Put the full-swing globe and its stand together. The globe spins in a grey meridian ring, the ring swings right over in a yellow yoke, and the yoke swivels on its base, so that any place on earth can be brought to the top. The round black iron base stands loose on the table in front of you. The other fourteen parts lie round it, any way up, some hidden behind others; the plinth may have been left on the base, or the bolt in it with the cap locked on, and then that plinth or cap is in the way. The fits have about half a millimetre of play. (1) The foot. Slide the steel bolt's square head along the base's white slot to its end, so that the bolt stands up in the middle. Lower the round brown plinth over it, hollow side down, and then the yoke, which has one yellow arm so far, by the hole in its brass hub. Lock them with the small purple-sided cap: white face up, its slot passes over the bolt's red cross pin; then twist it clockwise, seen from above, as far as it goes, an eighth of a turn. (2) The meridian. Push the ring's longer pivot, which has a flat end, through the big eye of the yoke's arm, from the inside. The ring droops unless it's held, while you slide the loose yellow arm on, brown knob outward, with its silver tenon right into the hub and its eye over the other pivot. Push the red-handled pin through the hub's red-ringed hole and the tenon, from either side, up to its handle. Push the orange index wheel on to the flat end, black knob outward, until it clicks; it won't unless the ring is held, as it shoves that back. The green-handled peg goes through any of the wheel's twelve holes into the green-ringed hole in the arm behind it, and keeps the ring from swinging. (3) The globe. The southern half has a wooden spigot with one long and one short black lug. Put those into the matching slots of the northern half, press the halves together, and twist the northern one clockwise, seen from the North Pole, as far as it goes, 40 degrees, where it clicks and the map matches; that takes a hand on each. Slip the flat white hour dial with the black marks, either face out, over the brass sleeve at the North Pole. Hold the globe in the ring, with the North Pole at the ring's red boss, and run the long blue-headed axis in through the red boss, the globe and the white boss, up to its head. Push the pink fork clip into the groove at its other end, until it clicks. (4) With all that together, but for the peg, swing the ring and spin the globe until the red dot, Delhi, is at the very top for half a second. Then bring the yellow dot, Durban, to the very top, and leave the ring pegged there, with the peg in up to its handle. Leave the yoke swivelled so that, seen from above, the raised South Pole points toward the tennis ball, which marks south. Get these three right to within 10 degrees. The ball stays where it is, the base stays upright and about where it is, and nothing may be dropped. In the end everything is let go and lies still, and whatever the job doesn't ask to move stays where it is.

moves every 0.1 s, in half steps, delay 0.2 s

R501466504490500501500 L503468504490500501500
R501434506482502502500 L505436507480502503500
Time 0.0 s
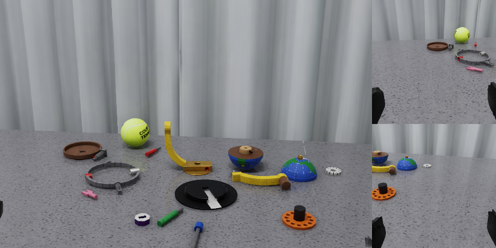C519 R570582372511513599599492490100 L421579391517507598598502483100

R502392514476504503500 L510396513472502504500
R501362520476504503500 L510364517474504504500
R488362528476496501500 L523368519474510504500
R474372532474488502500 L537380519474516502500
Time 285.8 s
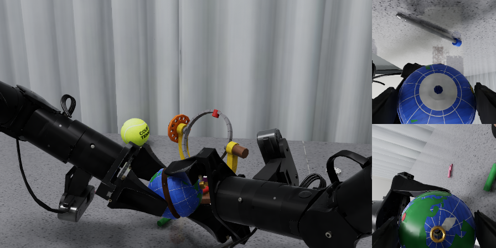C519 R496576395428518567535593514072 L493576394586550492510498599073

R496498501
R492500501
R492502501
R492502501
R492502501
R492502501
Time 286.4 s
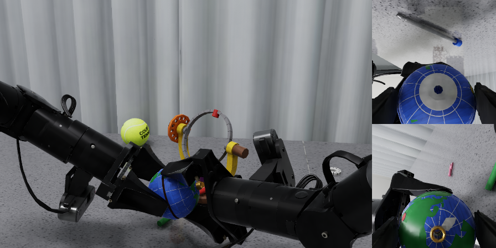C519 R495576395428518567536592514072 L493576394586550492510498599073

R494502501
R494500501
R496500501
R496500499 L502498498
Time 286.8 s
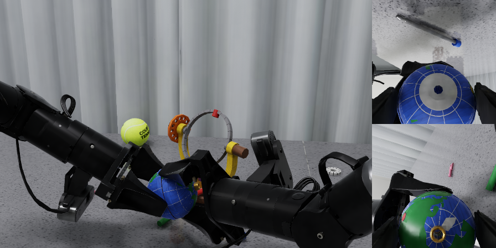C519 R494576395428517567536592514072 L493577394586550492510498599073

R496500499 L502498498
R496500499
R496500499
R496500499
R496500499 L502498498
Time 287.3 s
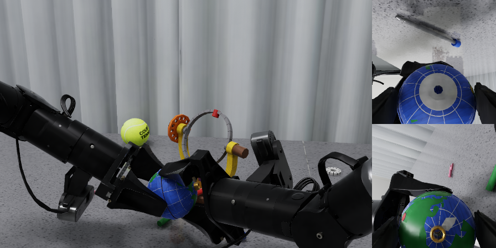C519 R494576395428517568535592514072 L493577395586550492510498599073

L502498498
L502498498
L502498498
L502498498
R498500498492502501490 L502498498508498499490
R498500498484504502490 L502498498516494498490
R498500500476506503490 L504500497522492497490
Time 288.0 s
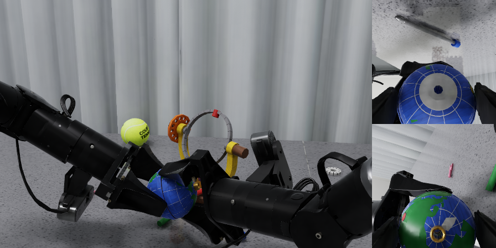C519 R494576395429517568535593514072 L493577395586551493510497599073

R500500498472508504490 L506498497522492495490
R502500500471510506490 L508500499525492494490
R502500498472508504490 L508498497524492495490
R501498496474508504490 L507498495524492495490
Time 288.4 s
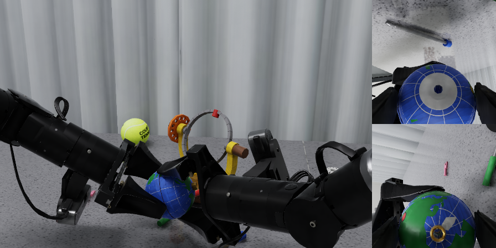C519 R493577396431524568534594502072 L492577395586550503505486599073

R501496496474508504490 L507496495524494495490
R501496496475508506490 L505496493524494495490
R499496496475508506490 L507496493526496496490
R499496494482504504490 L507498493518498498490
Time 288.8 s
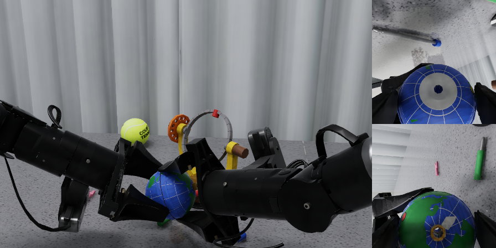C519 R494577396434533568532594486072 L493577395587547515498473596073

R501494494490502503490 L507496493510502499490
R501494494495502505490 L507496493508506499490
R499492496497502505490 L505494493508508501490
R499492496497502505490 L505494493508508501490
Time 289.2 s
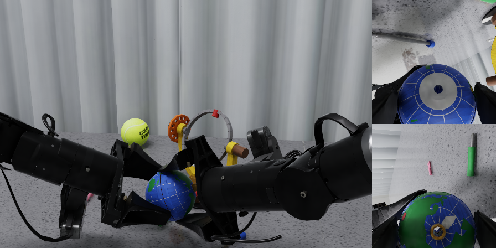C519 R494578395436538567532592479072 L493578395587545522493468594073

R499492496497502506490 L505494493508508501490
R499492496497502506490 L505494493508508501490
R499492496497502506490 L505494493508508501490
R499492496497502506490 L505494493508508503490
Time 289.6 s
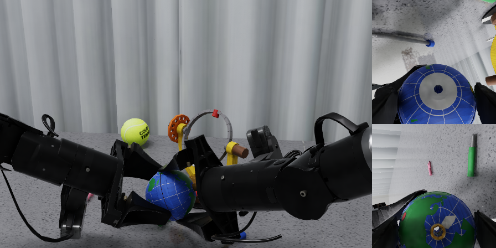C519 R494578396436538567533592479072 L493578395587544522493467594073

R499492496497500506490 L505494493508508501490
R499492496497502506490 L505494493508508501490
R499492496495502507490 L505494493508508501490
R499492496497502505490 L505494493508508501490
R499494496497502506490 L505496493508508501490
R499494496497502506490 L505496493508508503490
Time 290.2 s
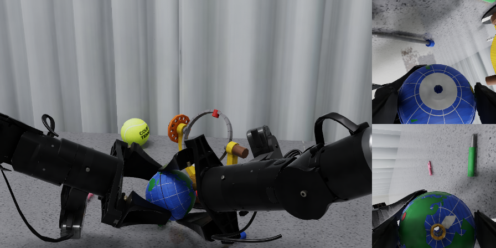C519 R494577396436538567533592479072 L493578395587544522493467594073

R499494496497502506490 L505496493508508503490
R502496498497500505490 L503498495504506501490
R502498498 L502500498502504502490
R504500501498502502490 L498502500500500500490
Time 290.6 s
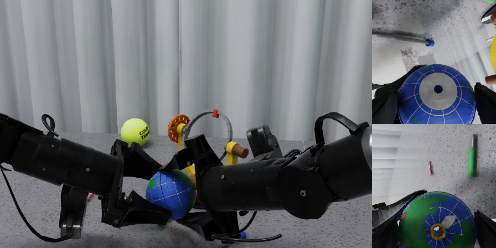C519 R494577396436538567533592479072 L493577395587544522492467594073

R506500503 L496504503498498500490
R504500501 L496504503498498500514
R504500501 L496504501500500502512
R504500501 L496504501500500502509
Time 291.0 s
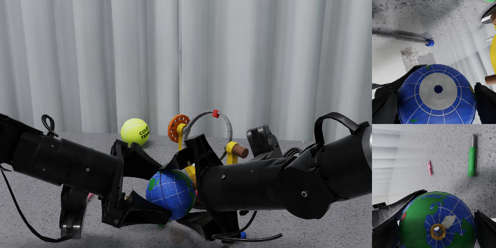C519 R494577396436538566533592479072 L493577395587544522492467594074

R509498505 L493512505
R511496505 L491518507499498506500
R508496503 L491518509499498506500
R506498503 L468506504499498506500
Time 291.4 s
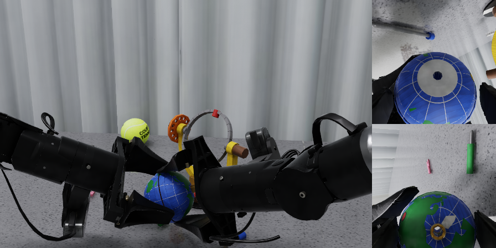C519 R493578395435538566532592477072 L494576394588542522492468594084

R506498503 L445494497499498506500
R504498501 L436486491
R502496500 L439488484
R507490505517494492490 L455510480506504515500
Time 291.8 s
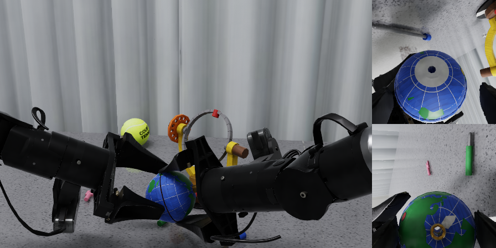C519 R494578396436539566532592477072 L489573395588542523492467594084

R514482512530490486490 L468530476514510528500
R516478514540488480490 L473542478523510535500
R516476512542486480490 L473544483527510537500
R513478508543484478490 L471536498533506534500
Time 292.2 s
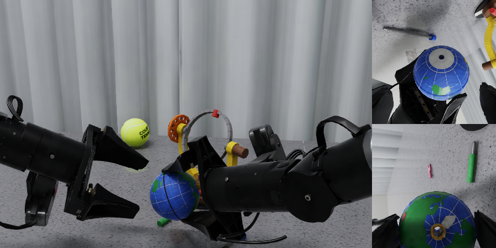C519 R496578397436536568537592486072 L483572391586547521500461592084

R513480506541484478490 L469534506535504534500
R510480503541484478490 L468528515537504533500
R510480501541484478490 L468524519541502531500
R510482497541484478490 L470516528544500528500
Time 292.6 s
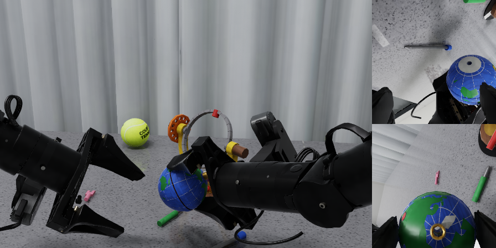C519 R498575399433529569549587511072 L480575385579557521517447583084

R509482495542484480490 L470508534546500526500
R509484491540484480490 L471500538550500523500
R509486489540484480490 L473492542551500521500
R508488487538484481490 L476482546555500519500
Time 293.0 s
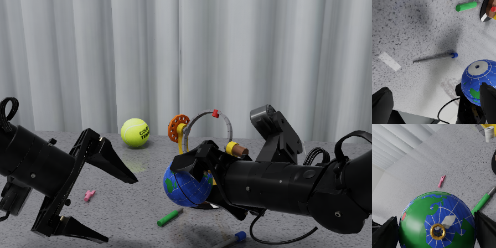C519 R500573399429522567557574536072 L476576384573563527531435569084

R508490485538484481490 L481476549557500516500
R508492483538484481490 L483466551558500514500
R507492481538484481490 L487460550560502512500
R507494479536484483490 L490450548562502508500
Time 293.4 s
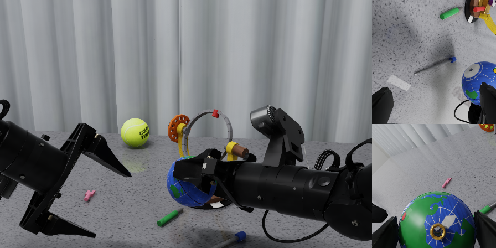C519 R501572397423517562559555558072 L473575385569563536543425551084

R509498477536484483490 L496440547565504505500
R506498487523490491490 L500434546565504503500
R506498497510498499490 L504428544567506501500
R507498505 L506428544567508501500
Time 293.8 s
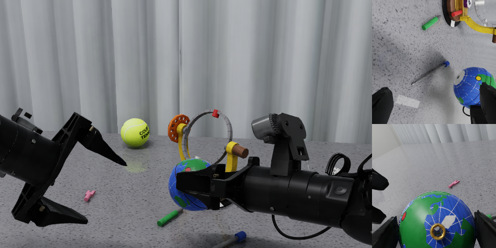C519 R502571392417513555556533576072 L471570386567558546551419529084

R508500511495506505490 L510426543569510501500
R508500513493508505490 L510432545569512505500
R508500513493508505490 L512436547572512508500
R508500511495508505490 L514442546572514512500
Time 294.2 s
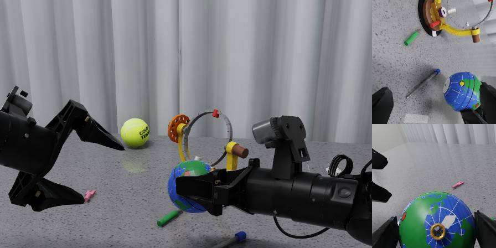C519 R502570391416513553554529579072 L470564388568550554556417507084

R506500511495506505490 L516444546570514513500
R505502507496504503490 L522446541571516514500
R503504504 L526448539569518515500
R502506502 L527452537569520517500
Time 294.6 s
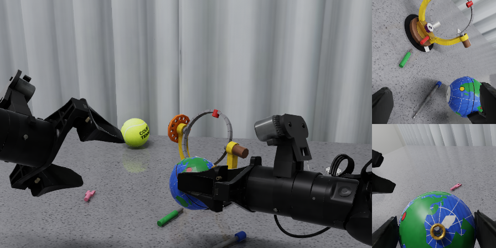C519 R502570392417511555555531578072 L470562392567543560563424484084

R500506502 L529452532569522519500
R500504502 L530452530569522519500
L530450528569522517500
L530450524567522517500
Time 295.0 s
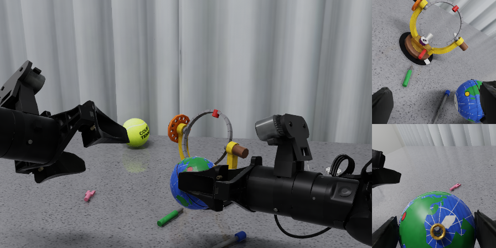C519 R503570392417511555555532577072 L471560395567538564570439463084

L531450522567522517500
L533450518567522517500
L534450515567524519500
L534450511567524519500
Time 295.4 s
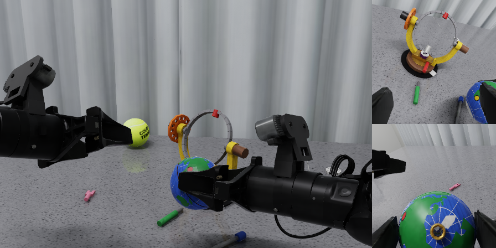C519 R503570392417511555556532577072 L471559399567533566573459446084

L534450510567524517500
L537452505567524517500
L540454500565526517500
L543456492565530515500
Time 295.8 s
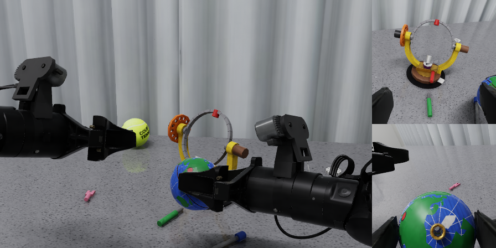C519 R503570393417512555556532577072 L472558401569528567572484432084

L546458486560532514500
L551466473558538514500
L556474464555542515500
L558486454547548516500
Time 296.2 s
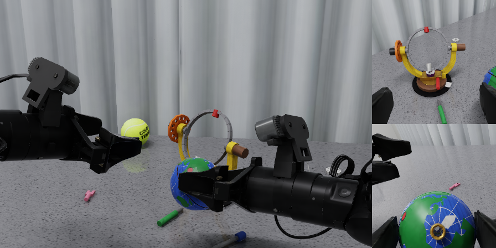C519 R503570393417512555556532577072 L475558401572524565565510424084

L561494445541552517500
L560508435533554518500
L559522427529556520500
L548516439518546512500
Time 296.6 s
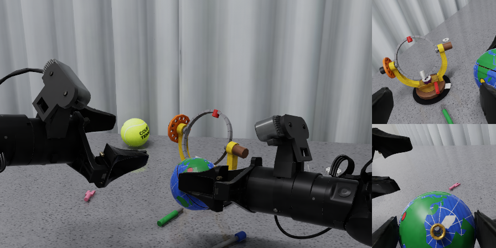C519 R503570393417512555556532577072 L479559399578523557549534420084

L545522443514542510500
L545526447507538509500
L546530449507538509500
L540524452505534507500
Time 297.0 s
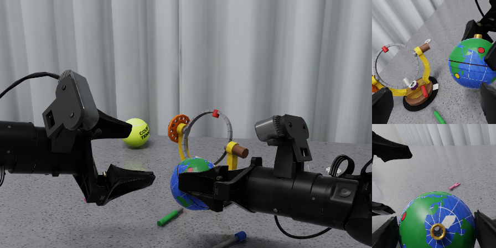C519 R503570393417512555556532577072 L483562394584527548532546417084

L542516456505532503500
L543510460504528499500
L544506466504526497500
L542500468503524495500
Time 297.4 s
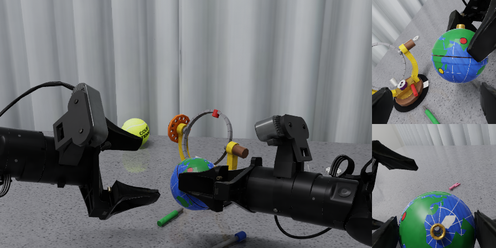C519 R503570393417512555556532577072 L485567392584533542523549416084

L540496470503522494500
L541492472503522492500
L537488473503522492500
L533484473503520492500
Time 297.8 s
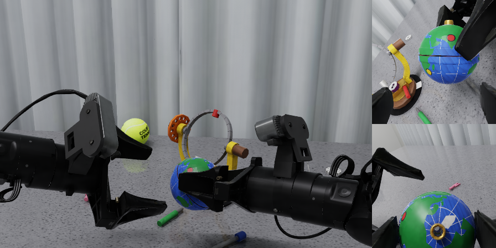C519 R503570393417512555556532577072 L488570392585535540519550415084

L530480470503520490500
L528480470503520490500
L526482470503520490500
L526482470503520490500
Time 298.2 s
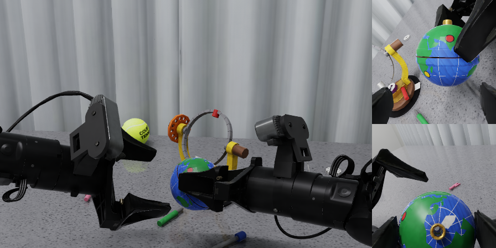C519 R503570393417512555556532577072 L489571392585536539518550415084

L524480472503518490500
L519482475503516492500
L513484480503512494500
L508490487501508494500
